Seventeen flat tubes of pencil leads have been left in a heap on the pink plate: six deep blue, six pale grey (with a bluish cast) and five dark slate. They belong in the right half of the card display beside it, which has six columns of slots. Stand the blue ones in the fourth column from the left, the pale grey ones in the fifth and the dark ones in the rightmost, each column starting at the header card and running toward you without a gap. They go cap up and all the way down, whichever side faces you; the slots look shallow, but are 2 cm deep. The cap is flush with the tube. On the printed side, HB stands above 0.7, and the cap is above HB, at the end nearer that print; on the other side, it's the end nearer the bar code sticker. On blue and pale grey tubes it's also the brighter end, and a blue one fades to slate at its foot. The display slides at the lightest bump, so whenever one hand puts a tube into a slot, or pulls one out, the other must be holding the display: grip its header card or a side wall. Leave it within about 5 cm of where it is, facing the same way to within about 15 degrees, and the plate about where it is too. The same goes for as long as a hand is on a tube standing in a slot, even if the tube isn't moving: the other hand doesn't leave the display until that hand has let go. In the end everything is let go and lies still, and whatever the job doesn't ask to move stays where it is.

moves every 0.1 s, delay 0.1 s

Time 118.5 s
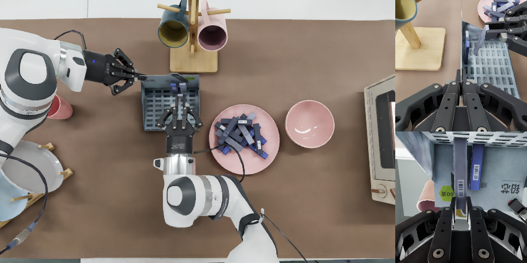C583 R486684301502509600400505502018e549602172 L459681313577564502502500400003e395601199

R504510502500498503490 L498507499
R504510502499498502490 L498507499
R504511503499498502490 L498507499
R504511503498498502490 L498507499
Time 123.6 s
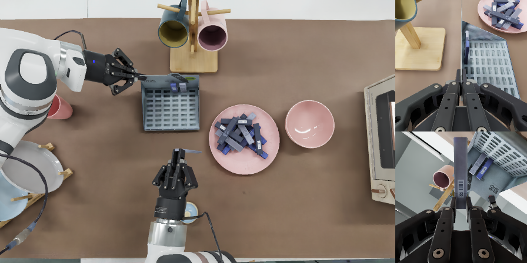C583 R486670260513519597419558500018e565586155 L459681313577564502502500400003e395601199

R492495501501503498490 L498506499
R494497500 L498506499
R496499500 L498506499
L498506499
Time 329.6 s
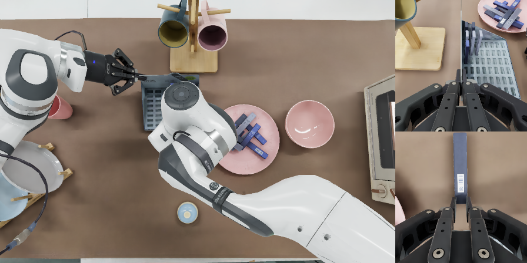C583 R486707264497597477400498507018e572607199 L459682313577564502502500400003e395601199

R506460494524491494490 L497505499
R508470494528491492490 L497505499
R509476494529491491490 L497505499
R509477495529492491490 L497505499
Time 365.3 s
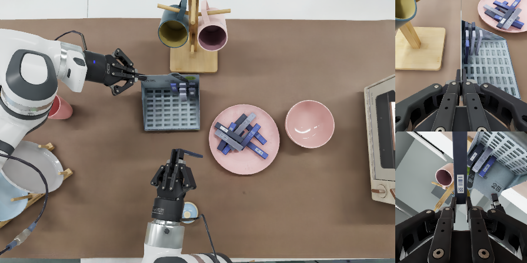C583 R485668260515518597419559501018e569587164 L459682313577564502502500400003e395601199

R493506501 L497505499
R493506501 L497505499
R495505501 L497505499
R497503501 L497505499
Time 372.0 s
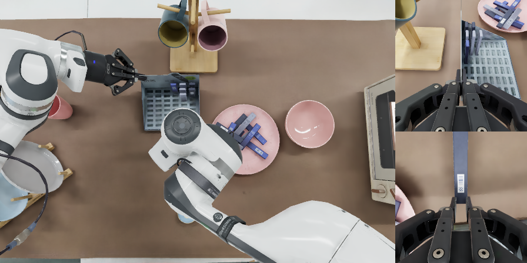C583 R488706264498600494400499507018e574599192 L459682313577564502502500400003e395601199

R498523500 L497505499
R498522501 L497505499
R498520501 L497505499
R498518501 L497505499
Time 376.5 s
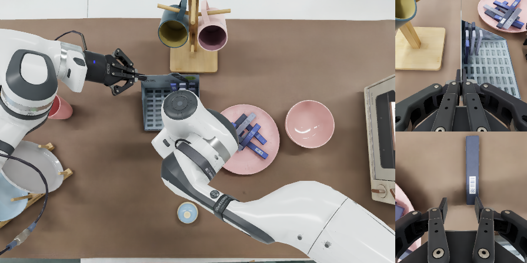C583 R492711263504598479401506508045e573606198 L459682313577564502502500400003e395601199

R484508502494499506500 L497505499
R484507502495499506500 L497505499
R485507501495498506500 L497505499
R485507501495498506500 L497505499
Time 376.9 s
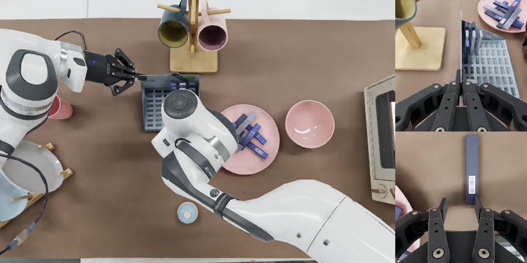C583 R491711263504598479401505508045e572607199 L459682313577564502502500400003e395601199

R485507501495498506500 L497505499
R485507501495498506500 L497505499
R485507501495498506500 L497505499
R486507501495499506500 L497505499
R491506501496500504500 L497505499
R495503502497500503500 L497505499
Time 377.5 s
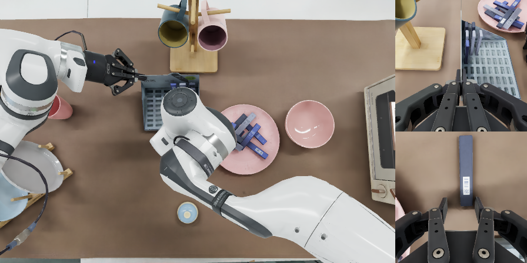C583 R488713263500597476400502507045e572608200 L459682313577564502502500400003e395601199

R498499502 L497505499
L497505499
R501499498 L497505499
R501499497 L497505499
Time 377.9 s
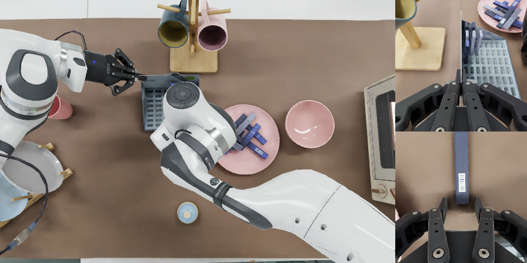C583 R487713264498597474400499507045e572610202 L459682313577564502502500400003e395601199

R502499497 L497505499
R502499498 L497505499
R502500498 L497505499
R502500498 L497505499
R502500499 L497505499
R502499499 L497505499
R501499495 L497505499
R500498491 L497505499
R499499487501499499500 L497505499
R500500485501498499500 L497505499
R501500488 L497505499
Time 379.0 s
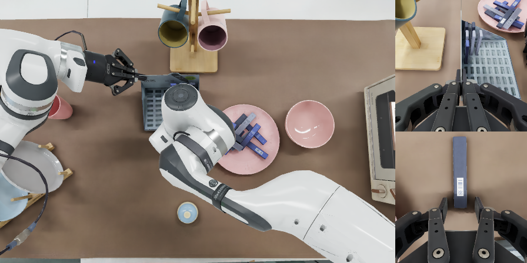C583 R486713262498596473400499506045e572610202 L459682313577564502502500400003e395601199

R503500492 L497505499
R503499496502500499460 L497505499
R503499498502500499460 L497505499
R503499499502501499460 L497505499
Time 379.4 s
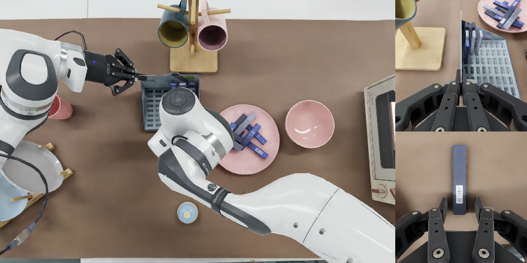C583 R486713259499596473400500504037e572610201 L459682313577564502502500400003e395601199

R503501498502501499471 L497505499
R503501499502501500483 L497505499
R503501500501501500483 L497505499
R503501501501501499483 L497505499
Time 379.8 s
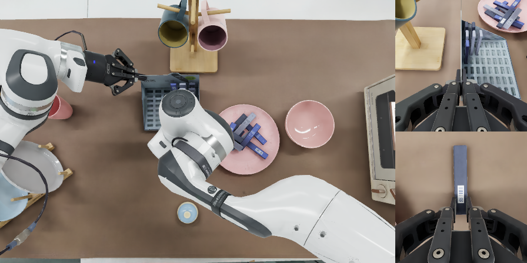C583 R486713259499596474400500504018e572609200 L459682313577564502502500400003e395601199

R503501501 L497505499
R502501502 L497505499
R502501502 L497505499
R501501502 L497505499
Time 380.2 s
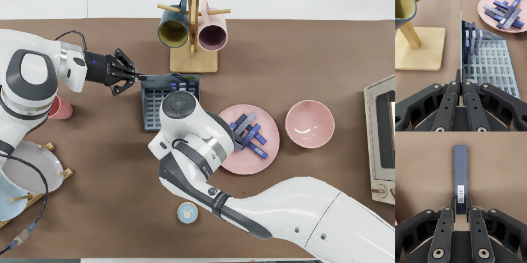C583 R487713259499597474400500504018e573608200 L459682313577564502502500400003e395601199

R501491501 L497505499
R500481501 L497505499
R500464501503499500490 L497505499
R499449500506498500490 L497505499
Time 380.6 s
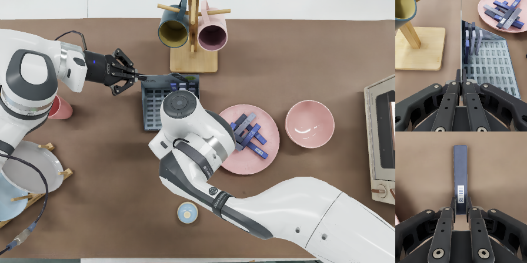C583 R487712259499597475400500505018e573607199 L459682313577564502502500400003e395601199

R499447499512495499490 L497505499
R499451496518493497490 L497505499
R500462494523491496490 L497505499
R500471496526490495490 L497505499
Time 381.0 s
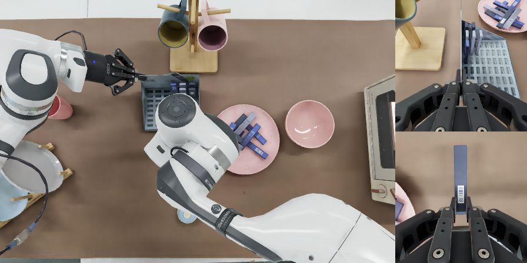C583 R486699261499599486400500502018e574601193 L459682313577564502502500400003e395601199

R500477496527490494490 L497505499
R501479498527490494490 L497505499
R501479500527490493490 L497505499
R501478502527491493490 L497505499
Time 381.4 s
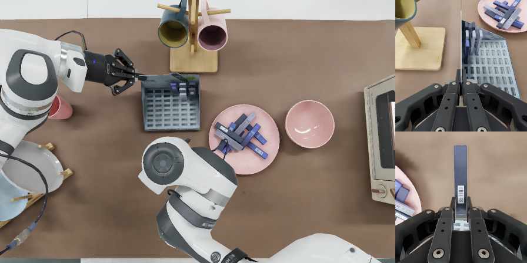C583 R486694260504599512400505493018e575593183 L459682313577564502502500400003e395601199

R501477502527491493490 L497505499
R499476503527491493490 L497505499
R499475502526491492490 L497505499
R498474502526491492490 L497505499
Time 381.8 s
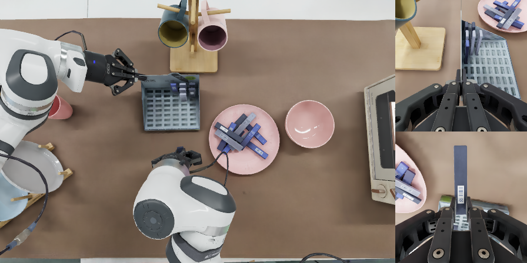C583 R486690260509593537402514487018e575588175 L459682313577564502502500400003e395601199

R496473503527491492490 L497505499
R495473503527491492490 L497505499
R495473503527492492490 L497505499
R495472503526492491490 L497505499
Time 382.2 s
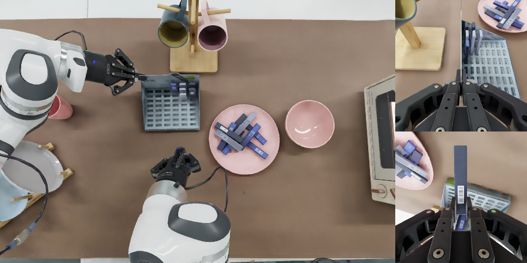C583 R486685260512580559405526484018e575586169 L459682313577564502502500400003e395601199

R496471503527493490490 L497505499
R495469503527494489490 L497505499
R494468503528494489490 L497505499
R492468503528495490490 L497505499
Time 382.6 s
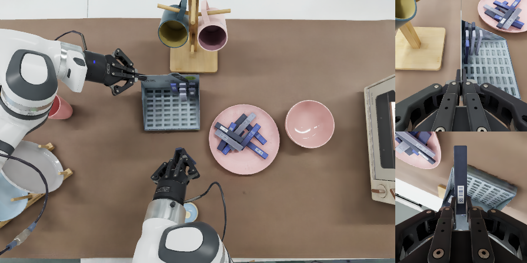C583 R486681260515562577409540486018e574585166 L459682313577564502502500400003e395601199

R491468503528495490490 L497505499
R490469503527495490490 L497505499
R488470504527495489490 L497505499
R486473504527496489490 L497505499
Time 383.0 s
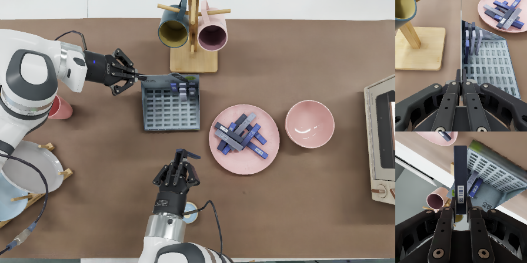C583 R488675260517539591415553494018e572586164 L459682313577564502502500400003e395601199

R484480504520497493490 L497505499
R482488504513497497490 L497505499
R482490505508498500490 L497505499
R484489506506498501490 L497505499
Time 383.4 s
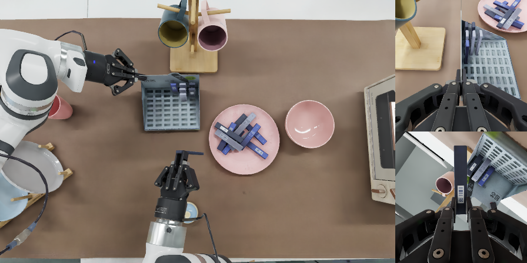C583 R488672259518523596420560501018e569587164 L459682313577564502502500400003e395601199

R484488506505498501490 L497505499
R483488505505498501490 L497505499
R485491504504499501490 L497505499
R488495503 L497505499
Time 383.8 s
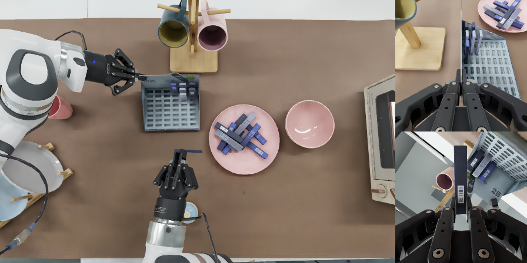C583 R487669260517519597420560502018e569587164 L459682313577564502502500400003e395601199

R491500502 L497505499
R495502502 L497505499
R498502501 L497505499
L497505499
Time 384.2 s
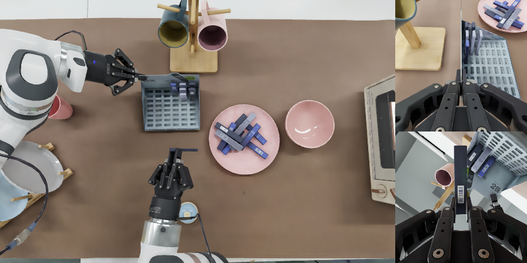C583 R484669261516518597420560503018e567588166 L459682313577564502502500400003e395601199

L497505499
R502498499 L497505499
R502498499 L497505499
R502498499 L497505499
R502498499 L497505499
R502498499 L497505499
R502498500 L497505499
R502499500 L497505499
R502499500 L497505499
R503499500 L497505499
R502499500 L497505499
R502499500 L497505499
R502499499 L497505499
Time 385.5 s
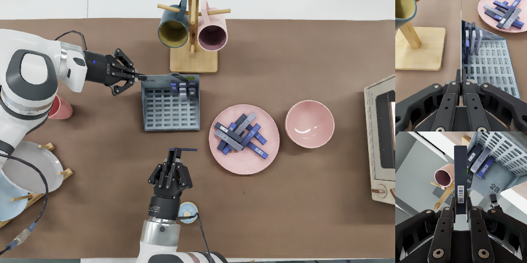C583 R484669261517518597420560503018e567588166 L459682313577564502502500400003e395601199

R501499499 L497505499
R501499499 L497505499
L497505499
L497505499
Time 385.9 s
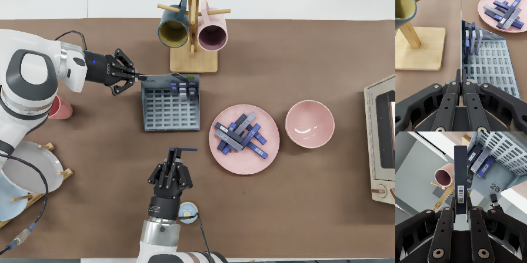C583 R484669261517518597420559503018e567588166 L459682313577564502502500400003e395601199

L497505499
R502501499 L497505499
L497505499
L497505499
L497505499
L497505499
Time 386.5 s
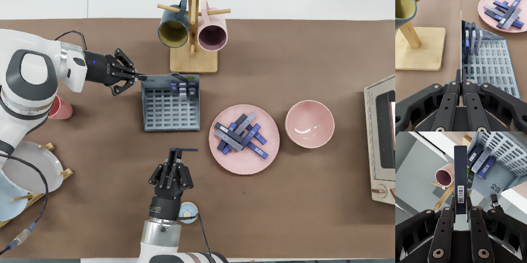C583 R484669261517518597420560503018e567588166 L459682313577564502502500400003e395601199

L497505499
L497505499
R500504500492500504490 L497505499
R500507501485501508490 L497505499
R503509501479503510490 L497505499
R504507500476505511490 L497505499
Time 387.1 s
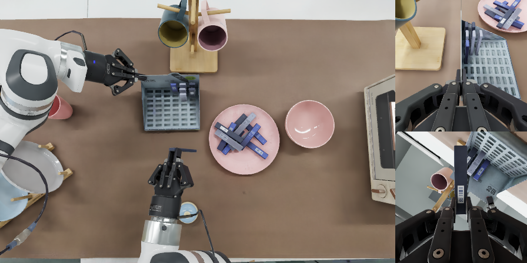C583 R484671261515526595417556498018e569587165 L459682313577564502502500400003e395601199

R502507499475505511490 L497505499
R499508499474505511490 L497505499
R498510500474506511490 L497505499
R497511501474506510490 L497505499
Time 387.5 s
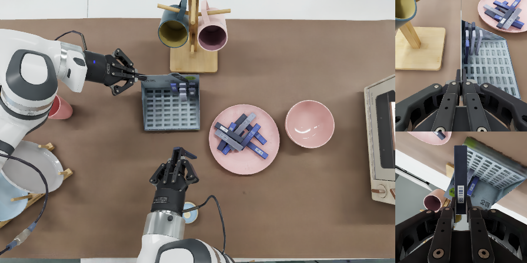C583 R486674261514550585411544489018e574584163 L459682313577564502502500400003e395601199

R496512501474507510490 L497505499
R495513501474507510490 L497505499
R495514501474507510490 L497505499
R494514501474507509490 L497505499
